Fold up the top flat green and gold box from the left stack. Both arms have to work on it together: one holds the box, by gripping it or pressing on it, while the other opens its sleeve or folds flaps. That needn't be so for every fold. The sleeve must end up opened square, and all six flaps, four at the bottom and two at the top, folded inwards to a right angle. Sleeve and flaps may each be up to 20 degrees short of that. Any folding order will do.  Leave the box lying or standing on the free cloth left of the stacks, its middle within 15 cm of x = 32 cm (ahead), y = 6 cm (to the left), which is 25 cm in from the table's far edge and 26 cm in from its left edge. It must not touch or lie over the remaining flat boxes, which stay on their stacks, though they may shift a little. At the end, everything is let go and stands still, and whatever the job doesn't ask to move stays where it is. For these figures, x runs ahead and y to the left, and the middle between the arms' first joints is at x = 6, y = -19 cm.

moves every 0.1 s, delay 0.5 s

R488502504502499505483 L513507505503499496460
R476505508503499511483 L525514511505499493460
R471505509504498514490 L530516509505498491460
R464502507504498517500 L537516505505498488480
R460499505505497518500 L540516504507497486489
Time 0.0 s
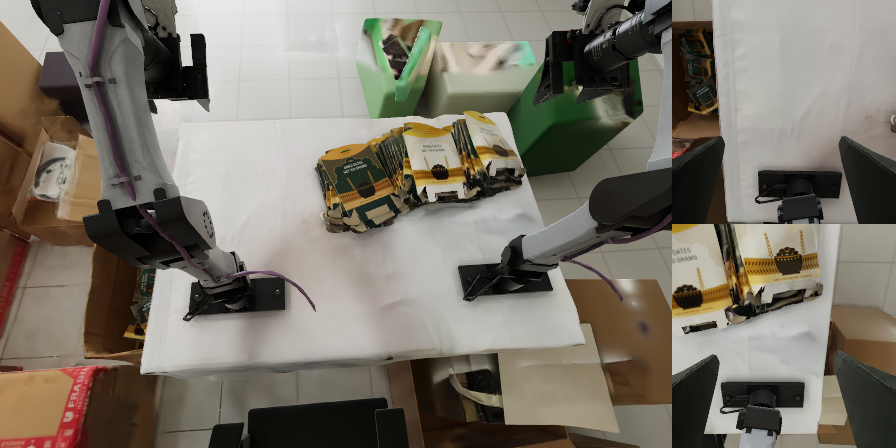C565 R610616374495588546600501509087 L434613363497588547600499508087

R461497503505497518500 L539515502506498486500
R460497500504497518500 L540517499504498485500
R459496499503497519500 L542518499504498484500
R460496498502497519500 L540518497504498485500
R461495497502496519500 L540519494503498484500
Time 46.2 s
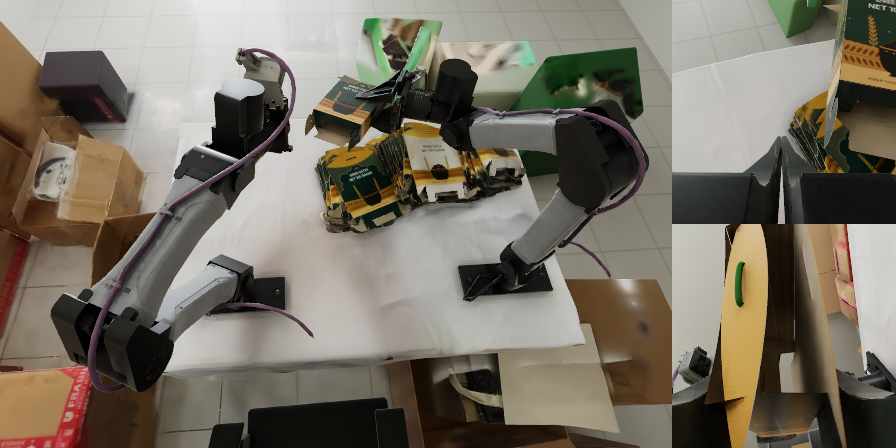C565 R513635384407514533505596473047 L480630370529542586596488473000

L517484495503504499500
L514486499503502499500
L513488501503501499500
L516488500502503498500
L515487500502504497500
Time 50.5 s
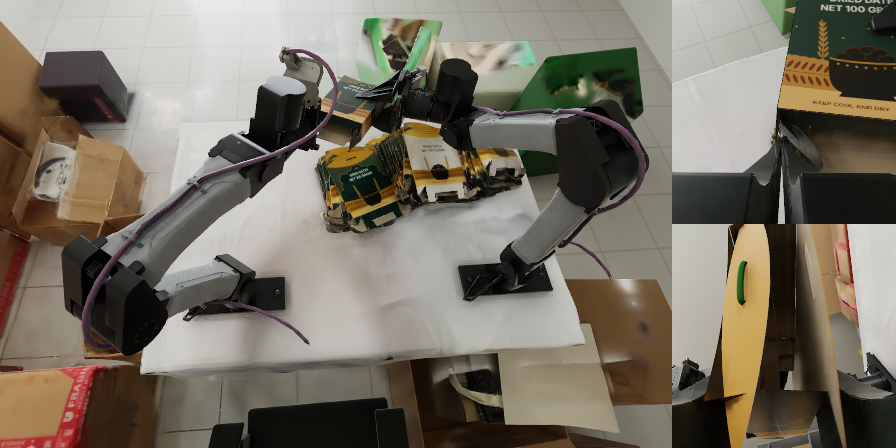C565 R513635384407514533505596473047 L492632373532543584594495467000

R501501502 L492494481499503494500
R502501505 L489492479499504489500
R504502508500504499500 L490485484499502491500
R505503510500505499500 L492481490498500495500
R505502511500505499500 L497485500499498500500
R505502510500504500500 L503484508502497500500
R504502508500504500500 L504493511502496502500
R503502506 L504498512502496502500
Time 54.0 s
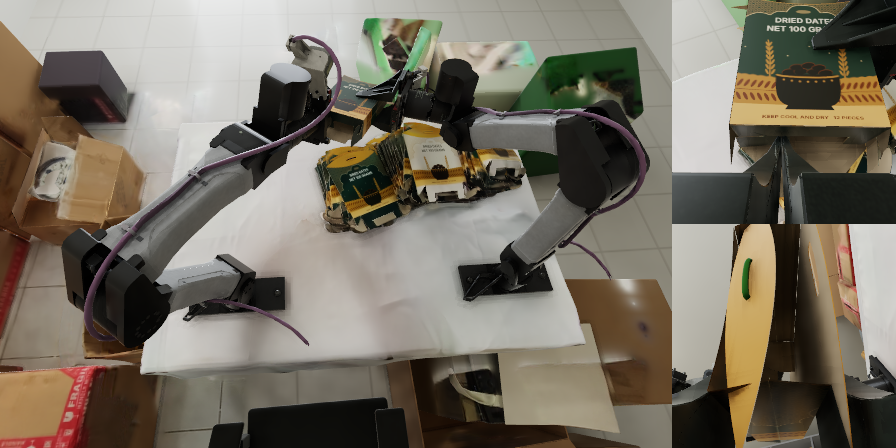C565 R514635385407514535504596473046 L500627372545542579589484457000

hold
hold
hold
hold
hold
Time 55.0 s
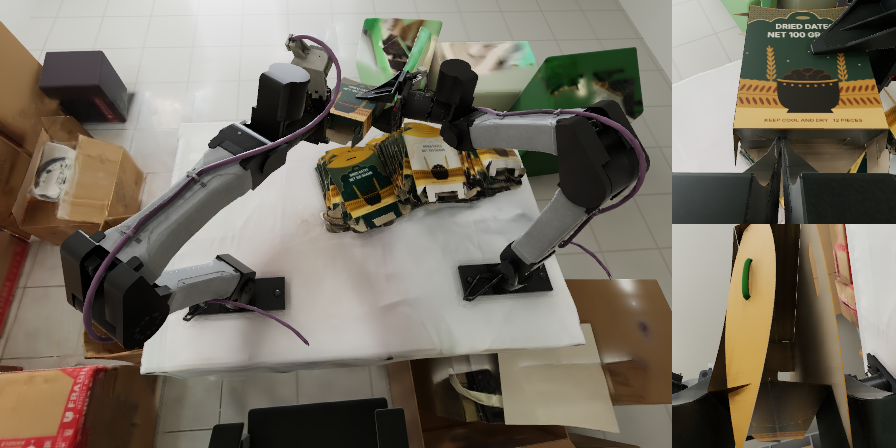C565 R514636384407515534505596472046 L500626371545541579589485457000

R500498502 L482489471497496501500
R501498506500503501500 L489486468499499500500
R501498507500504501500 L496488464499502499500
R501498507500503501500 L501490465499504499500
R501497506500503501500 L514490469500506499500
R501497505 L527492473499509499500
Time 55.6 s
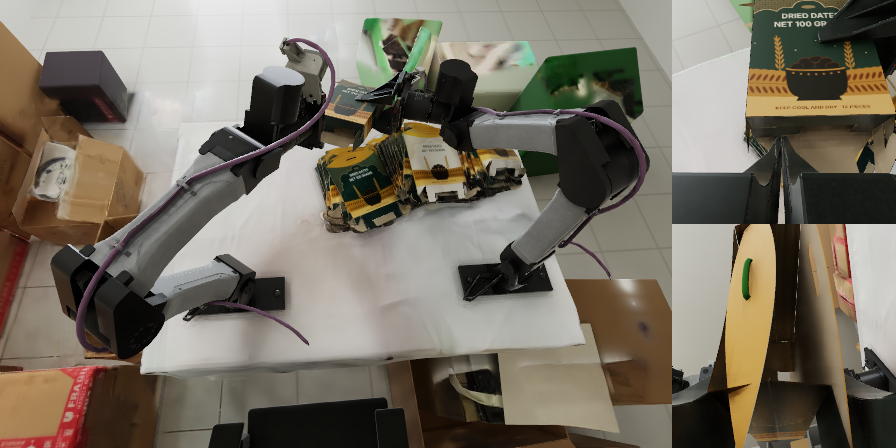C565 R513636382406515531506596473046 L495625365543543579590486459000

R501497504 L533494475498511500500
R501497504 L536496481497510501500
R501498503 L540497485498509501500
R501499502 L543500488497509501500
L530503492497505501500
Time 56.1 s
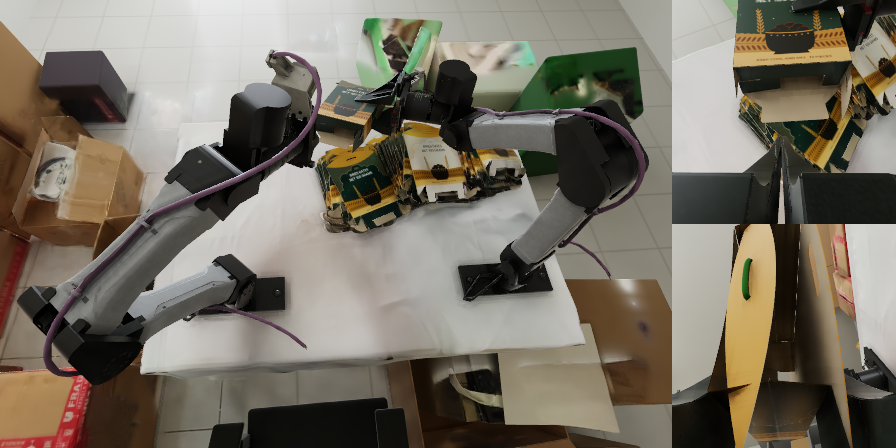C565 R513636383406515531506596473046 L498619352550541576586486451000

L528504505
L530502515
L526504514
L516510515498499502500
L510508519498497501500
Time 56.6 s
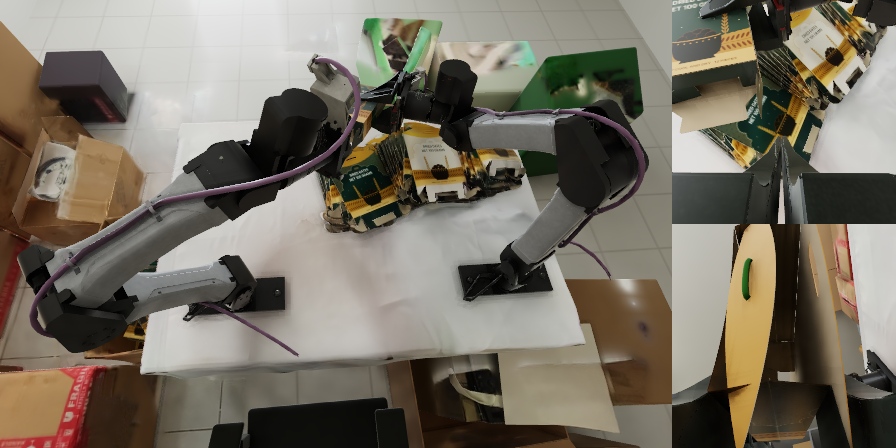C565 R513636383406514532505596472046 L513618346561543567578486439000

L497507520498495501500
L485510519498494501500
L477509516498493501500
L475512512498494501500
L479516511497496502500
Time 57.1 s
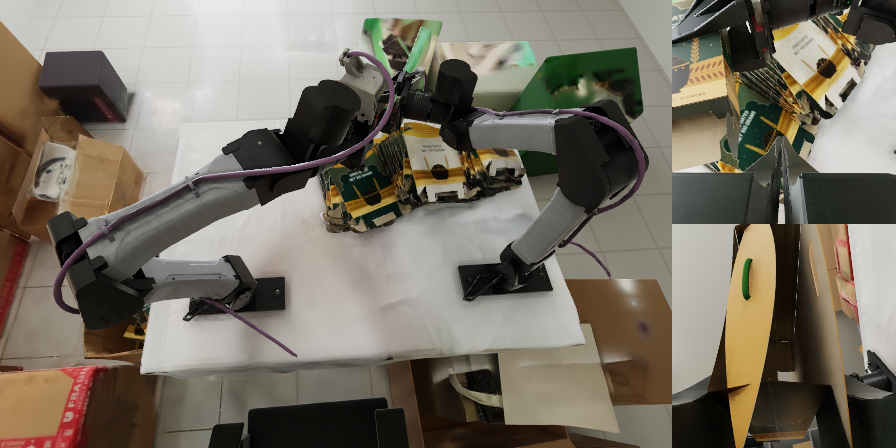C565 R513635384406514532505596473046 L521618352560542568578486440000

L486519511497497502500
L496519510497499502500
L502521509496500503500
L505522506495502504500
L507523504495502504500
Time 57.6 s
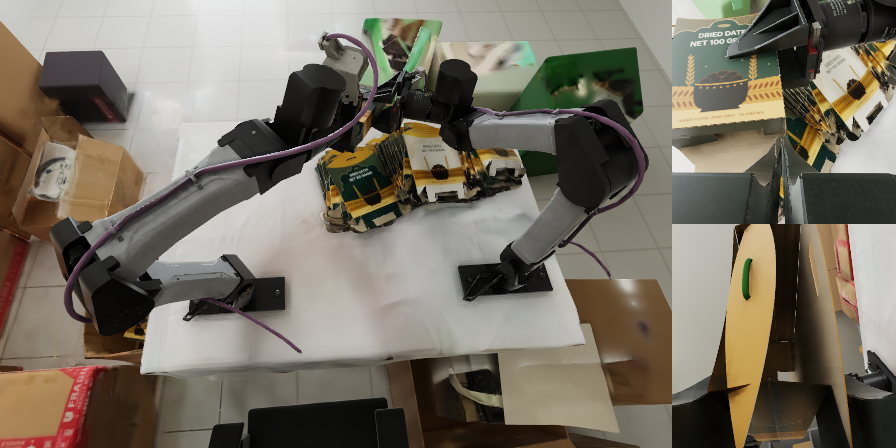C565 R513635384406514532505596473046 L511618362551540576586485451000

L506518501496502503500
L505516499496502503500
L504517498496502503500
L504516498496502503500
L495513485496503503500
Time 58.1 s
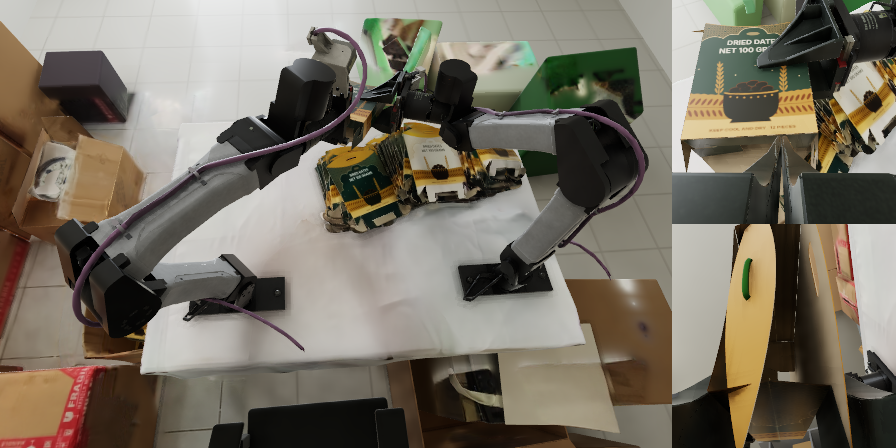C565 R513635384406514532505596473046 L510620367548540578587485454000

L487511473496503503500
L484507469497503503500
L480503470
L476510470499501501500
L481516476498500502500
L488527485
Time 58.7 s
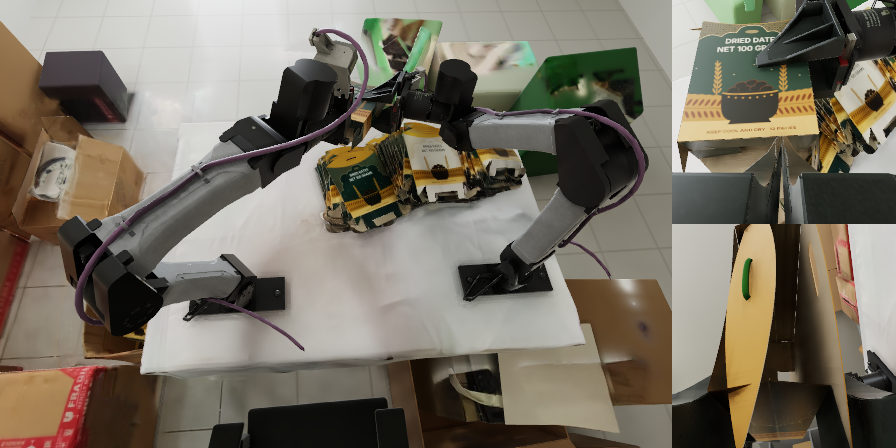C565 R513635384406514532505596473046 L508622364548543577587485454000

L492541493497499502500
L495542495496500503500
L504536505497500502500
L511530517
L509528515497499502500
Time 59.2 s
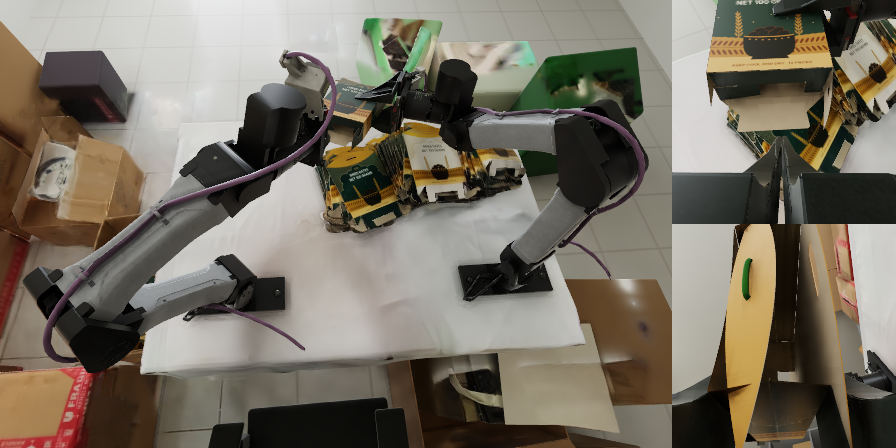C565 R513635384406514532505596473046 L499622355549540578587484453000

L507524513495500504500
L508515515495500504500
L507494515
L507479513499500500500
L506469512
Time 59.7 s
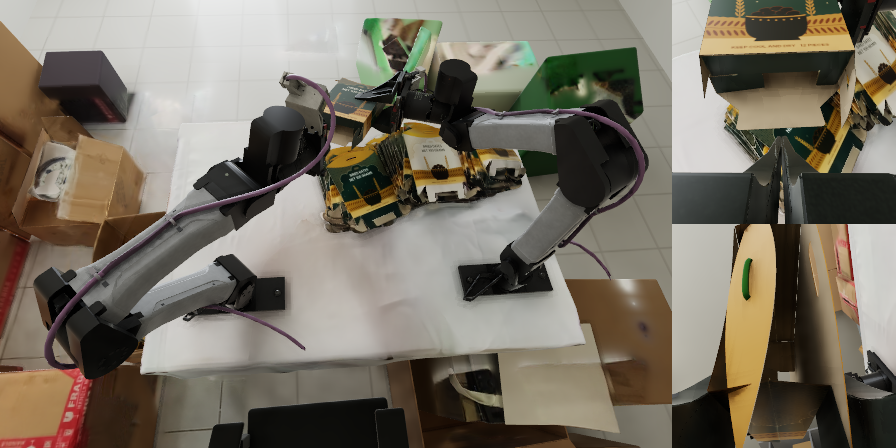C565 R513635384407514533505596473046 L501632359548539579588484455000

L505472511
L505484509499500500500
L506492507
L506495507
L504497505
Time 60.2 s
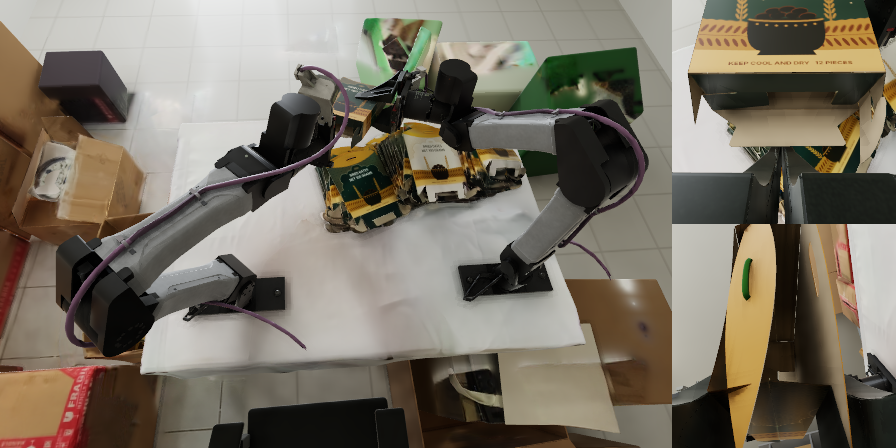C565 R513635384407514533505596473046 L503631365545543578589485457000

L504498504
L504499503
L504499502
L503498502
L503497501
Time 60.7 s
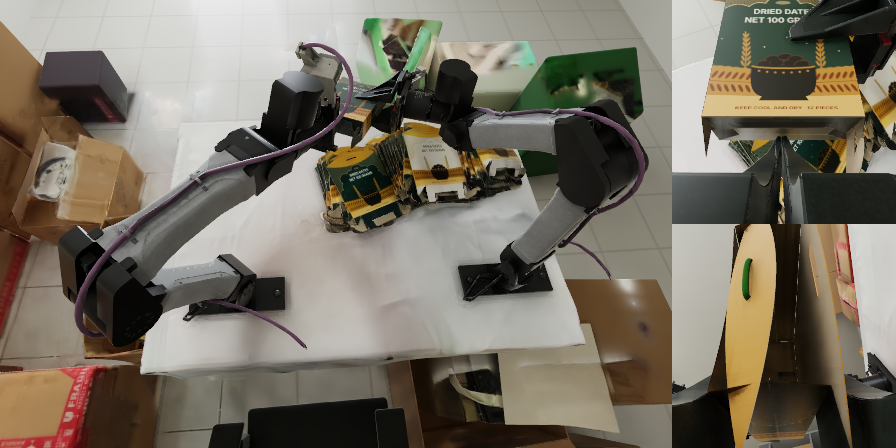C565 R513635384407514533505596473046 L504627368545543579589485458000

L503497501
L503497501
L503498501
L503498500
L502498500
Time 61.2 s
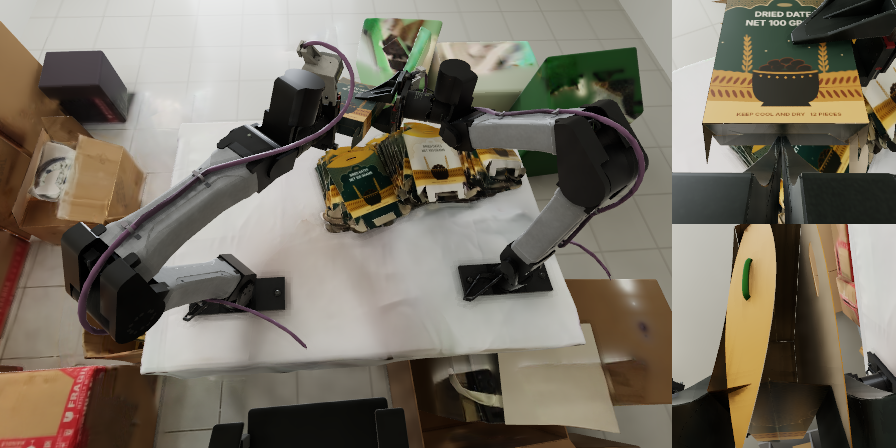C565 R513635384407514533505596473046 L504628369544544578589485458000

L502499500
hold
hold
L495497486500501500500
L490494472500502500500
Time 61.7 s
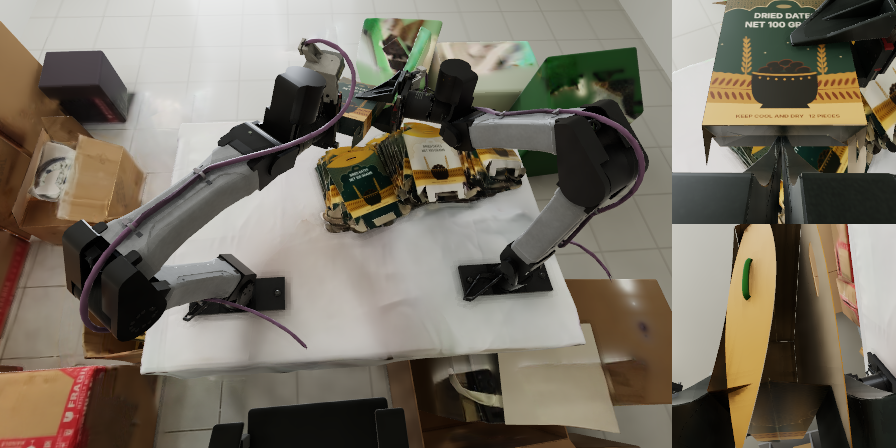C565 R513635384407514533505596473046 L505627369545544578589485457000

L486491466500502500500
L487489461501503499500
L489496460499504501500
L491500465499503501500
L506499470500506500500
L518500473500508501500
L518503479499506501500
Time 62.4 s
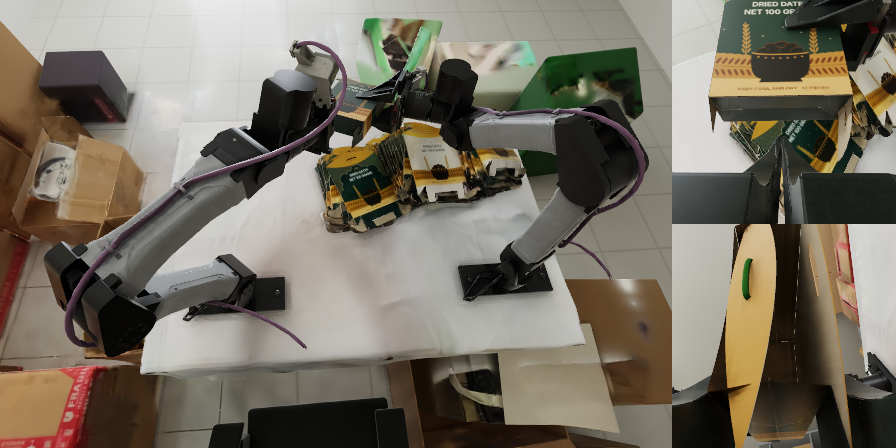C565 R513635384407514533505596473046 L501623360547543577588485455000

L522502487499504501500
L529501493499504500500
L528500495499503500500
L528505507
L528509517
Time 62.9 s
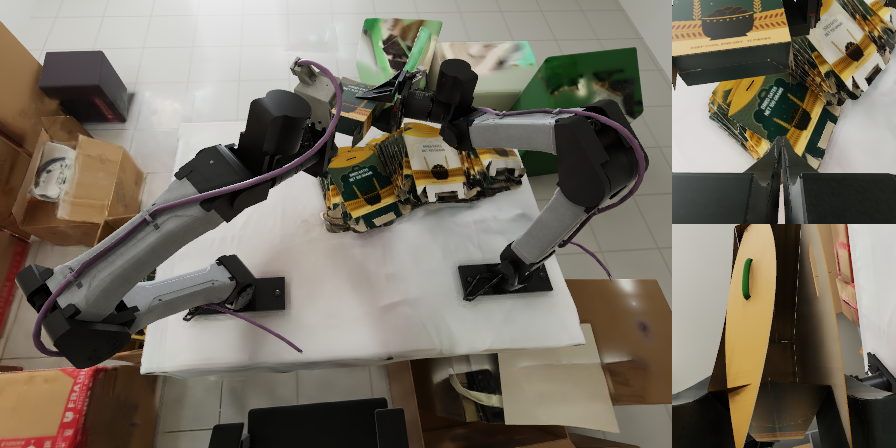C565 R513635384407514533505596473046 L506621346558544569580485442000

L519505515
L510508518500496501500
L504506524500494500500
L492507525500492500500
L478510523500490500500
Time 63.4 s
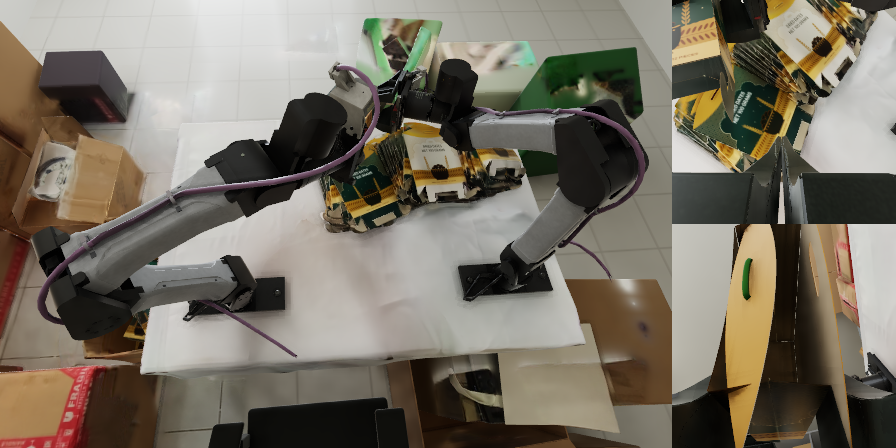C565 R513635384407514533505596473046 L520621347563544564575485436000

L471508518500491500500
L470512512499492501500
L475514507499494502500
L481515506499496502500
L484516507499496502500
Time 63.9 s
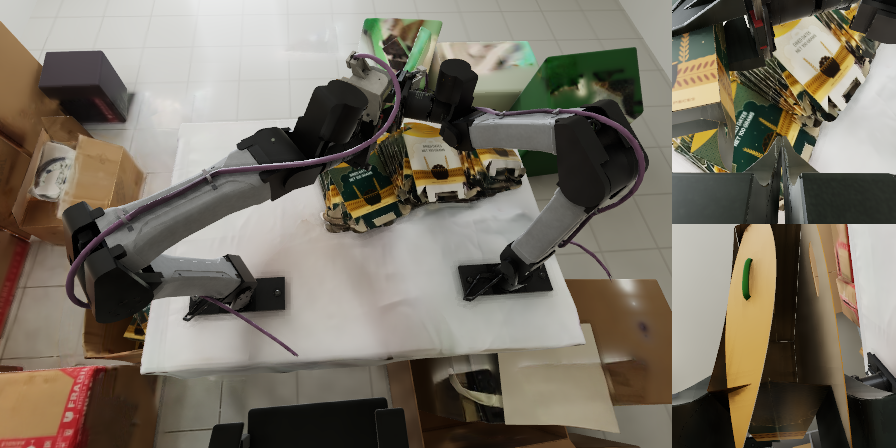C565 R513635384407514533505596473046 L521622356558544568580485442000

L485516507499496503500
L488515504498497503500
L492514503498498503500
L495515504498498502500
L496516507498498502500
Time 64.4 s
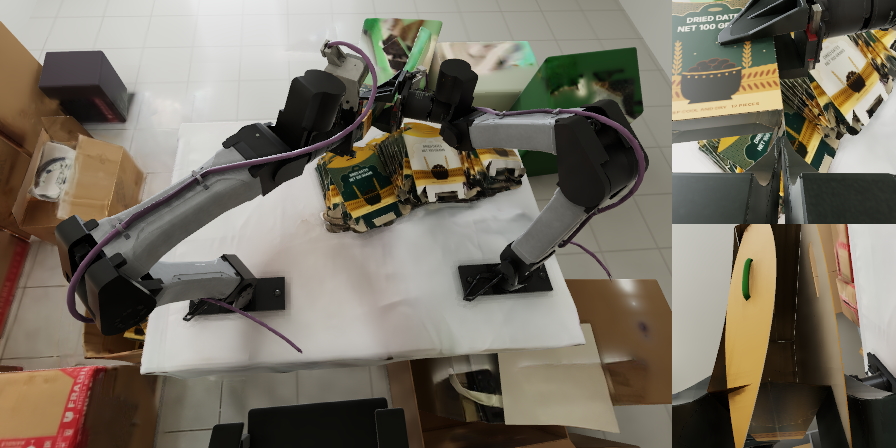C565 R513635384407514533505596473046 L513622361553542573584484448000

L496516506498498503500
L497516504498498503500
L500514503499499503500
L499512502499499503500
L498512501498499503500
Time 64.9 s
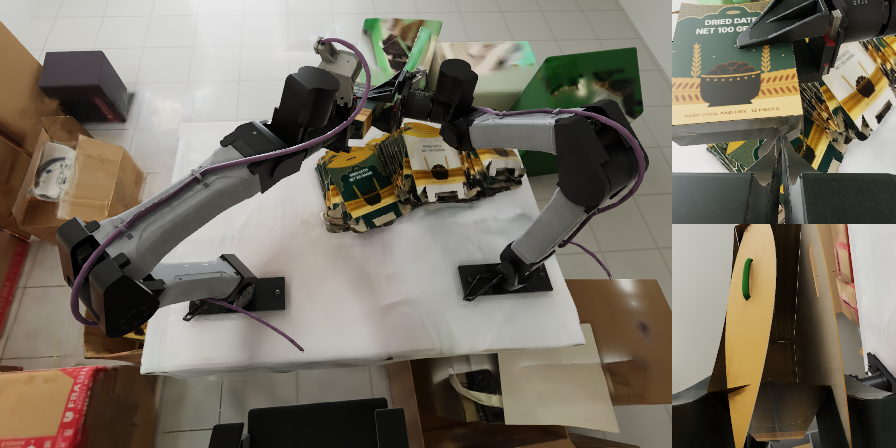C565 R513635384407514533505596473046 L512623364552542574585483450000

L497511500
L496510500
L496509499
L496509499
L497509499
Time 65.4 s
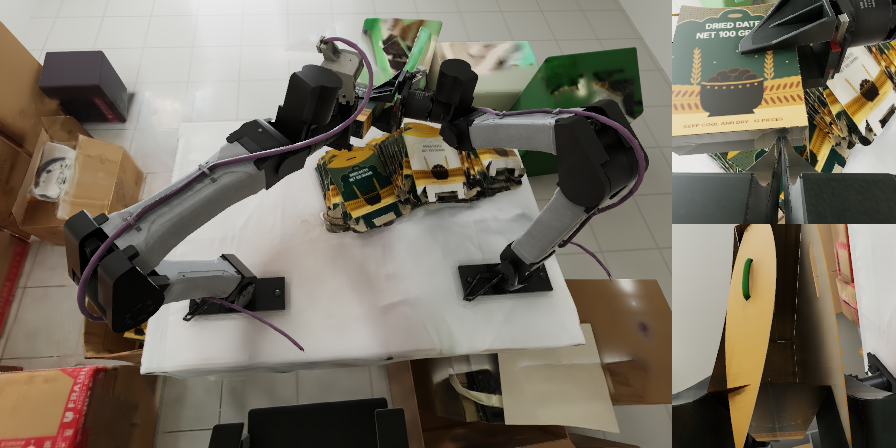C565 R513635384407514533505596473046 L513624365551543574585484450000

L497509499
L497509499
L497507499
L498504500
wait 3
L490490493
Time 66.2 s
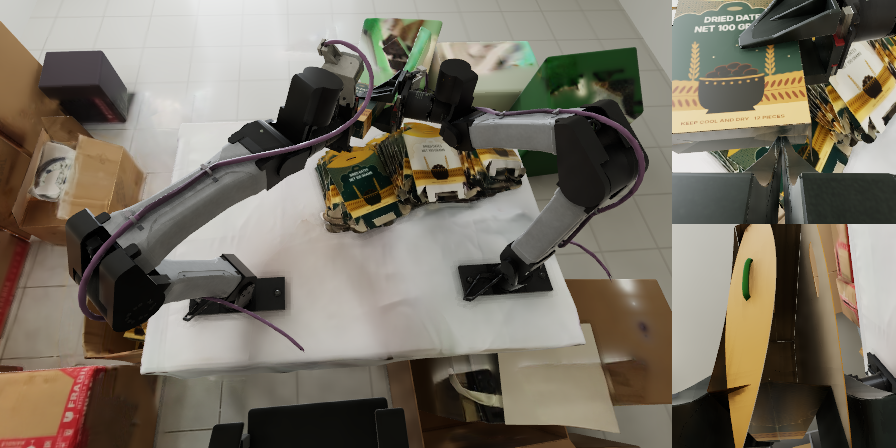C565 R513635384407514533505596473046 L512626365551545574585484451000

L481480486
L481471486503499498500
L483461488503500496500
L484462488501500498500
R489499496508499497500 L483464488499499499500
R477499493515498495500 L483464487498500499500
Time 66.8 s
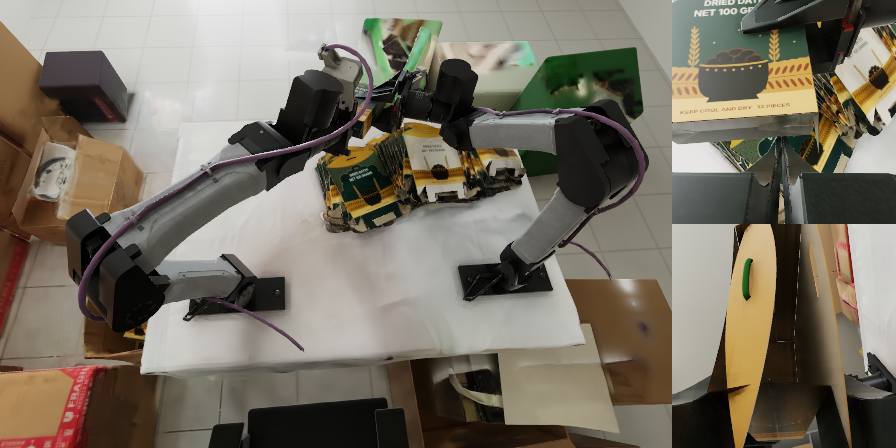C565 R513635384407514533505596473046 L509629363548551572587486452000

R469500489521498494500 L482464488498500498500
R467501490525499493500 L482465488498500498500
R470504491526500492500 L483467487499501498500
R470503492528500493500 L482469486498502498500
R470503492528501493500 L481472486498502499500
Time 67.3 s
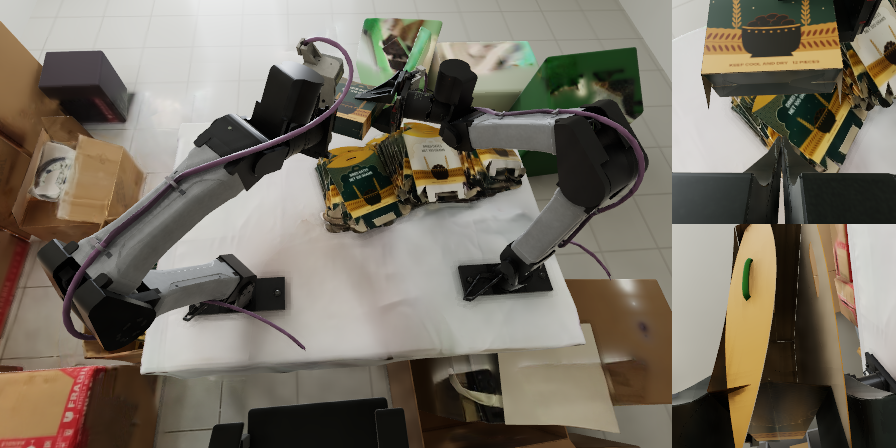C565 R511636382406514531507597477046 L499623357542557570589488456000

R470504491528501493500 L481473486498502499500
R471504491529501493500 L482475487498502499500
R471504492529501494500 L481477487498502499500
R472504492529501494500 L481481488498502500500
R472505491529501493500 L481484489497503500500
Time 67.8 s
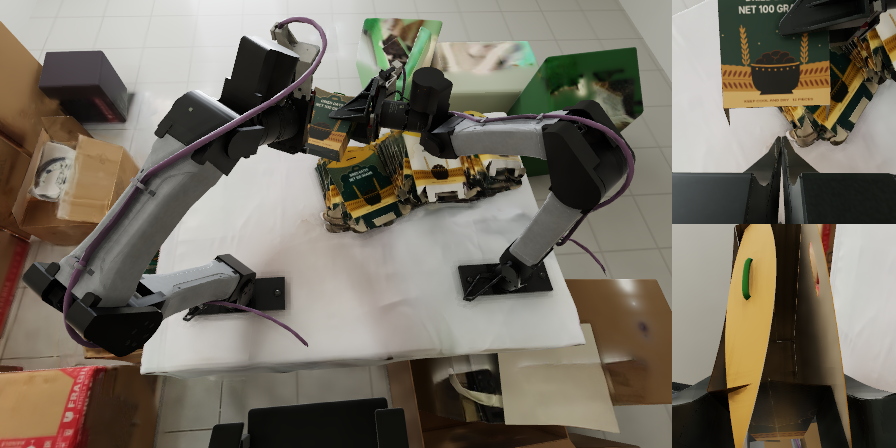C565 R498638373405514528516598507046 L488617352536566565591489461000

R472506491529501493500 L481486489497503500500
R471505491529501494500 L481488490497504501500
R472506492529501494500 L482490490497504501500
R472507491528501494500 L482492491498505501500
R472508491528500494500 L482496493498505501500
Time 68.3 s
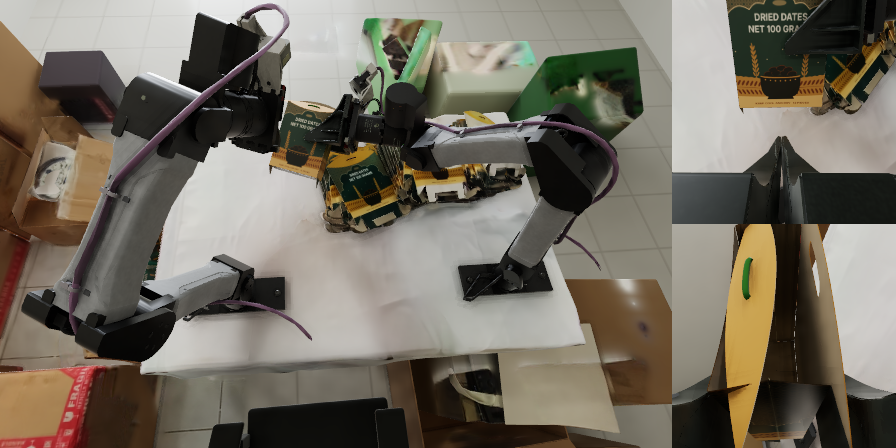C565 R486642365404513526523589540046 L476613346530574560593489466000

R473508491528500494500 L481499493498505501500
R473509491528501494500 L483503495498505501500
R474509490529501494500 L484505496498505502500
R474511490529501494500 L486511497497505502500
R475512490528500494500 L487518497495504502500
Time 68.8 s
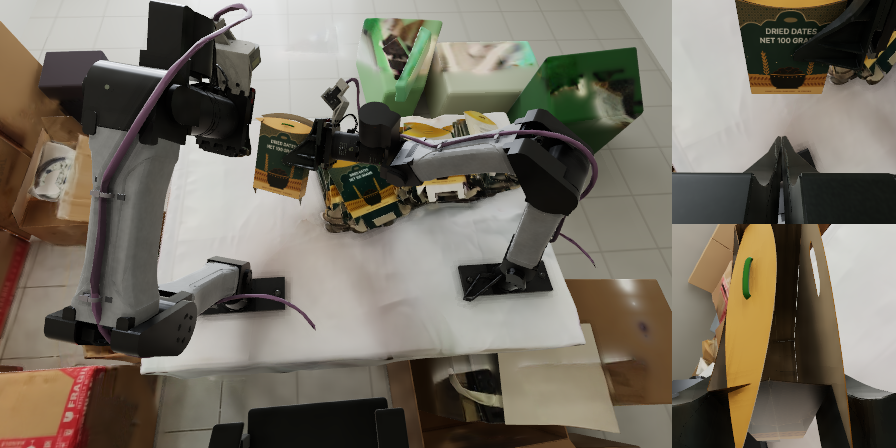C565 R474647356404513525527568568046 L464614341525582552595490470000

R477515491528501494500 L489523498494504502500
R478516491528501494500 L491525499494503503500
R481519492528500494500 L494526501494503503500
R484521494527500494500 L494525503495501503500
R490514500520501496500 L496516503497500503500
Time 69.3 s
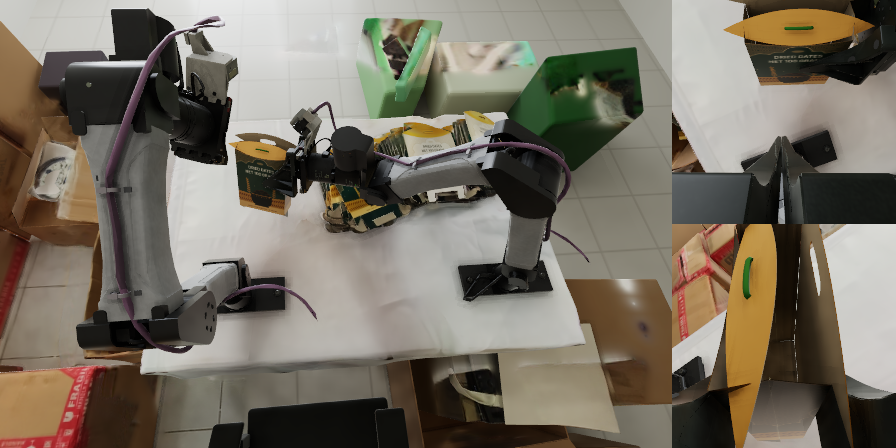C565 R464654348404513523526540588046 L455619338520587546596493471000

R494514504513503498500 L497515503497499503500
R496511507507503500500 L498515504498499503500
R498514507504503500500 L499517504497499503500
R498512505502503500500 L501511503
R499511504 L503508503498499501500
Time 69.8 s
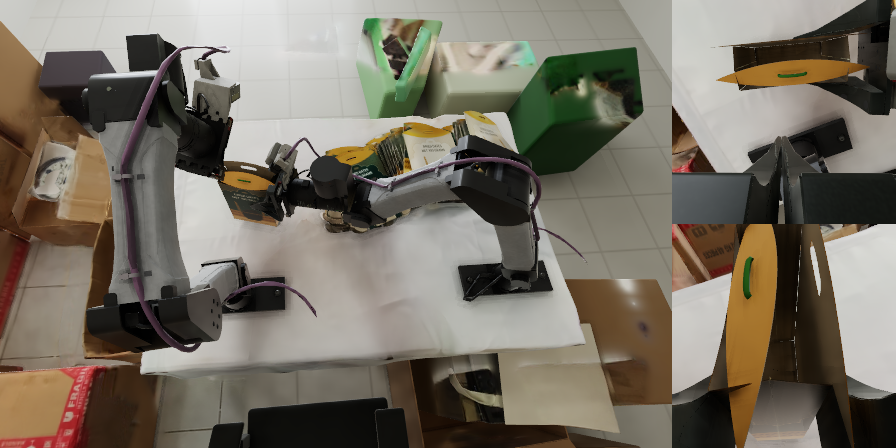C565 R457664341403514522523508597046 L452631338517592536595493470000

R500510504 L503508504
R500512503 L504509504498498501500
R501514502 L504508504
R501515502 L503508504498498501500
R501517502 L503508504
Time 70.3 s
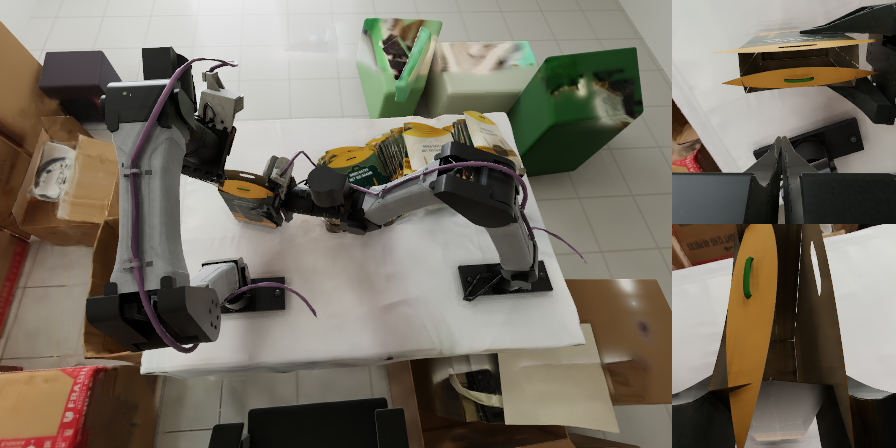C565 R456667343403512523524502597046 L450637338513594532596497471000

R502518502499502497500 L503507504
R502517502499502497500 L503503503
R503517501499502497500 L503501503
R503517501499502497500 L504500503
R503517501499502496500 L504500503
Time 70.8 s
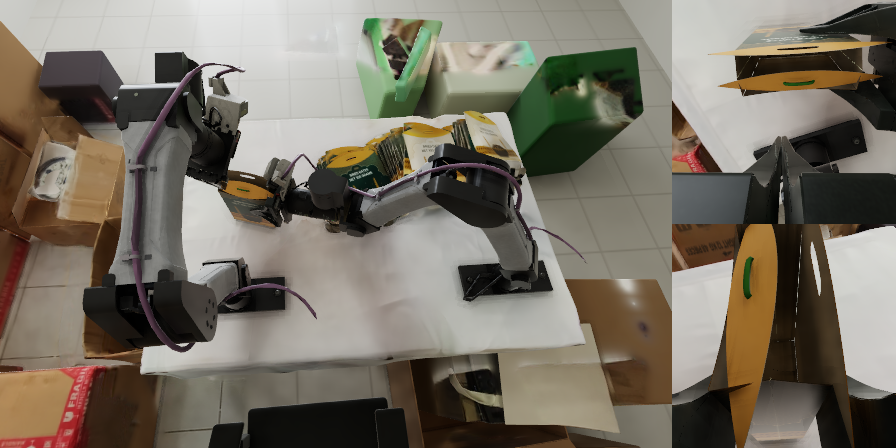C565 R456669343403509524524502597046 L450640339511595529596498471000

R503517501499502496500 L504499503
R503517501499502496500 L504499503
R503516501499502496500 L503499502
R503516502499501496500 L502499501
R503515502499501496500
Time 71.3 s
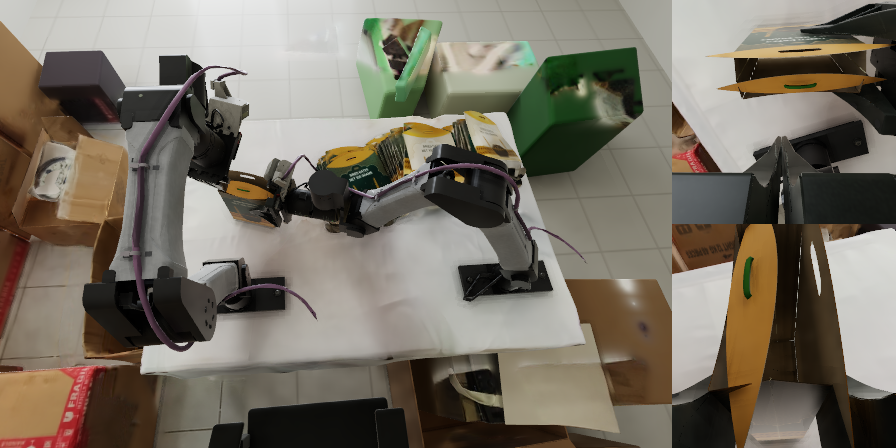C565 R456669343403509524524502597046 L450642339511595529596498472000

R503515501499501497500
R503514501499501497500
R503514501499501497500
R503514501499501496500
R503514501499501496500
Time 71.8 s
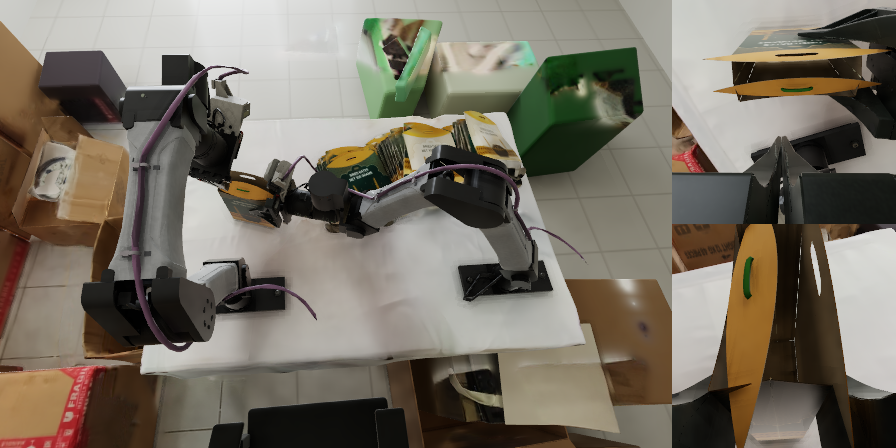C565 R456669343403508524525502597046 L451641339511595529596497473000

R503513501499501496500
R503513501499501497500
R503512501499501497500
R503512501499501497500
R503513501499501497500
R503512501499501497500
R503513501499501496500
R503513501499501496500 L499512497500499500500
R503512501499501497500 L498523493500497500500
R503512501499501497500 L499528492498497500500
R503512501499501497500 L500524495498498500500
R503512501499501497500 L501515505
R503512501499501497500 L502510510
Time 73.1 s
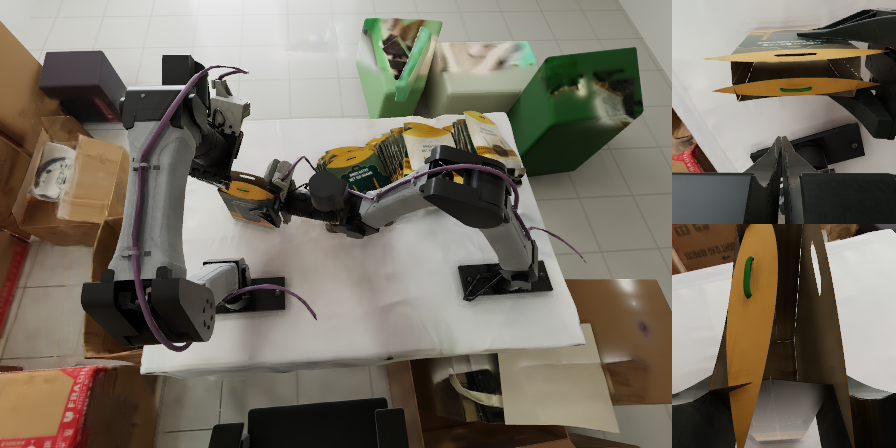C565 R455669343403508525525501597046 L451642340511595531596498473000

R503512501499501497500 L503507514
R503512501499501497500 L503507515498498501500
R503512502499501497500 L503507513
R503512501499501497500 L502508512
R503512501499501497500 L500508507
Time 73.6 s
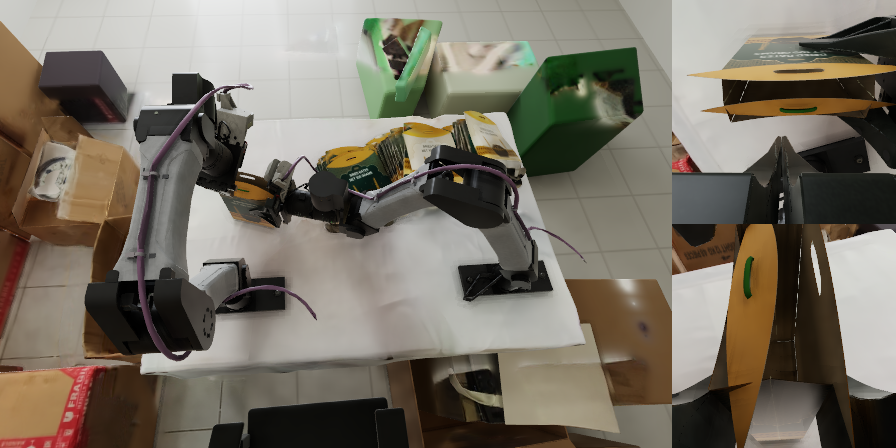C565 R455669343403508525525501597046 L452650342511594531596497473000

R503513501499501497500 L499511502
R503512501499501497500 L498509498498498501500
R503513501499501496500 L498508496497498501500
R503513501499501497500 L498492496
R503512501499501497500 L498478495
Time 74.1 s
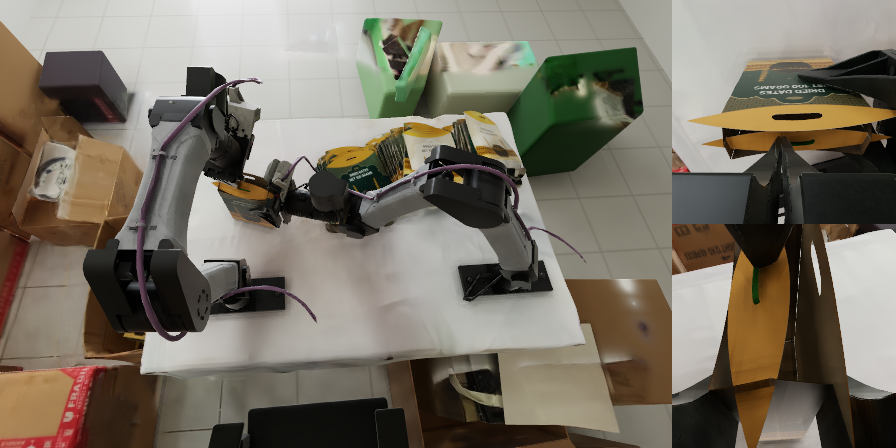C565 R455669343403508525525502597046 L454652348511594531596497473000

R503512501499501497500 L498465501
R503513501499500497500 L499458510
R503512501499500497500 L503472523
R503513501499501496500 L506485534
R503513501499501496500 L507501534
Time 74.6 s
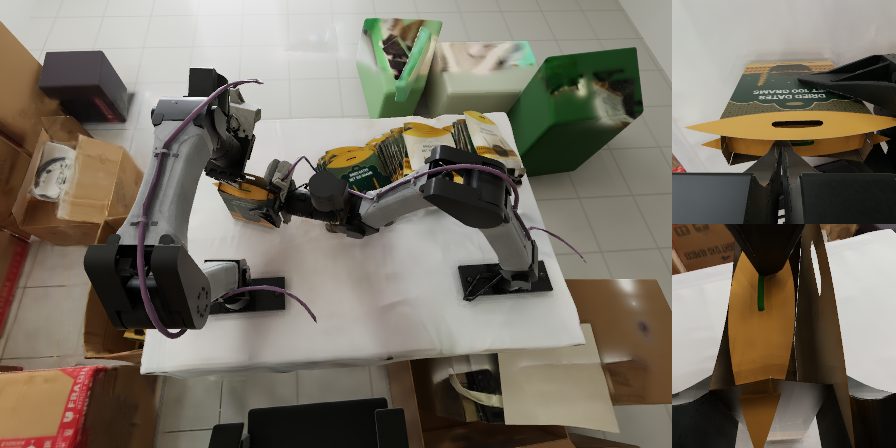C565 R455669343403508525525502597046 L454652346511596527597496474000

R503512501499501497500 L506508532
R503512501499500497500 L503518517
R503512501499500497500 L500526507
R503512501499501497500 L498522497
R503512501499501497500 L495515484497499501500
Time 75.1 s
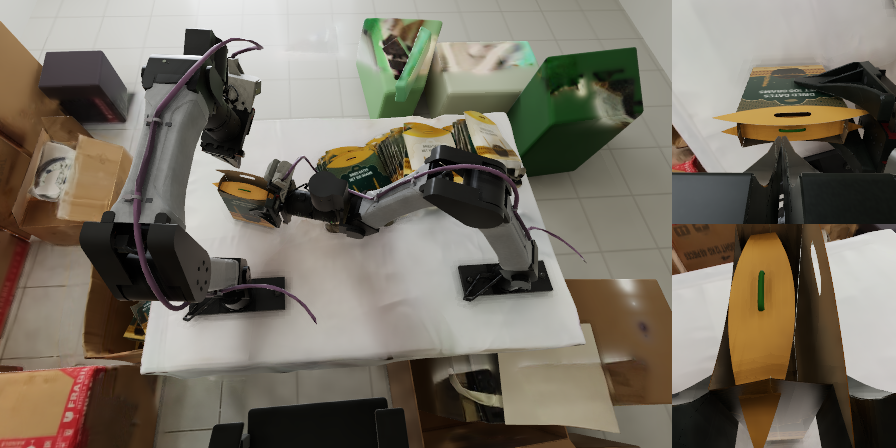C565 R455669343403508525525501597046 L456642356511595529596497473000

R503512501499500497500 L494506480
R503512501499500497500 L493504476
R503512501499500497500 L492503478
R503512501499501497500 L492503482
R503512501499500497500 L492506485
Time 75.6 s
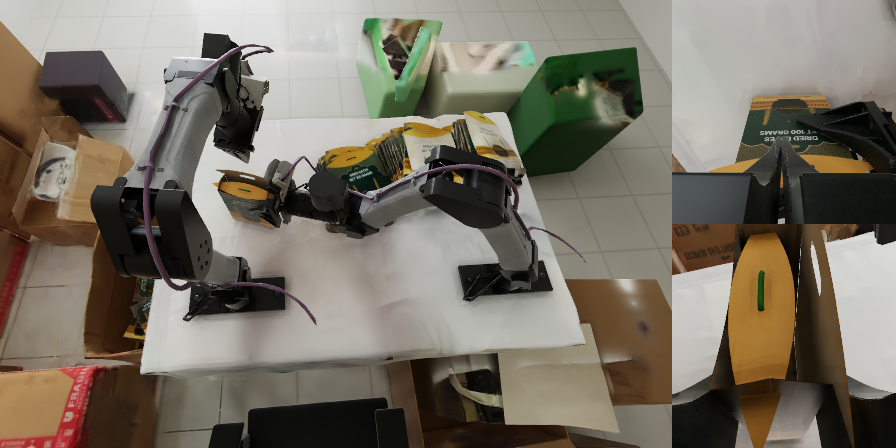C565 R455669343403508525525501597046 L457650360511595528596497474000

R503513501499500497500 L493507487
R503513501499501497500 L493508488
R503513501499500497500 L493508489
R503513501499500496500 L494508491
R503514501499500496500 L494509492
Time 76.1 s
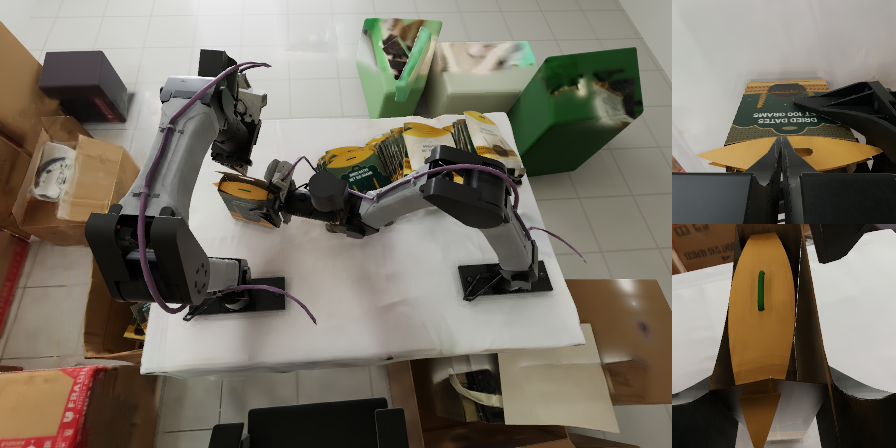C565 R455669343403508525525501597046 L456651353511595529597497474000

R503512501499500497500 L495507494
R503512501499500497500 L495505494
R503512501499501497500 L496503495
R503512501499500497500 L496503495
R503512501499500497500 L496503495
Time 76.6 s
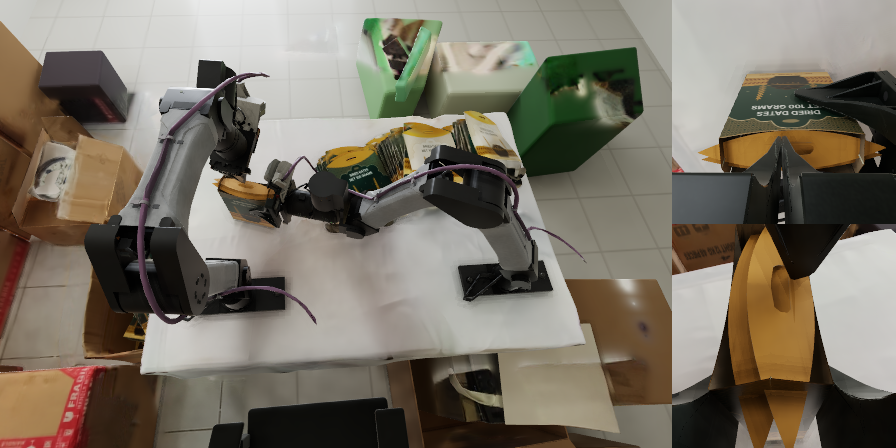C565 R455669343403508525525501597046 L455654351511595529597497474000

R503512501499500497500 L496503495
R503512501499500497500 L496503496
R503512501499500497500 L497503497
R503512501499501497500 L498503497
R503512501499500497500 L498503498
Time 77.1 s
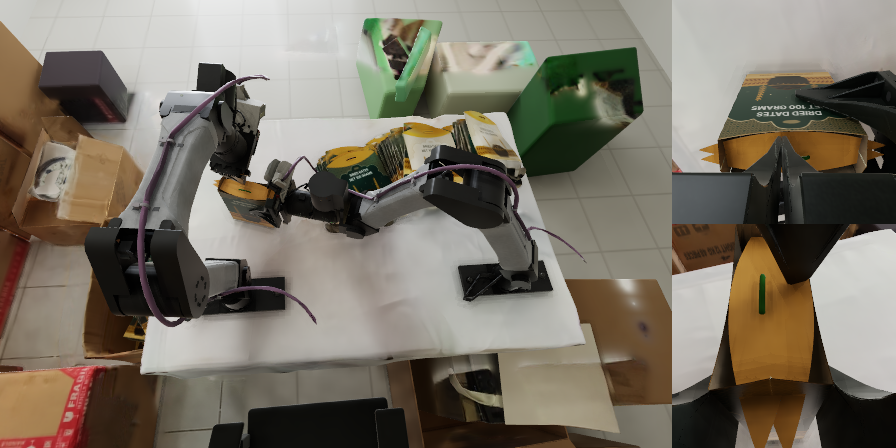C565 R455669343403508525525501597046 L455654351510595530597497474000

R503512501499500497500 L499503498
R503512501498500497500 L499502498
R503512501498501497500 L499502498
R503512501499501497500 L499502498
R503512502499500497500 L499502498
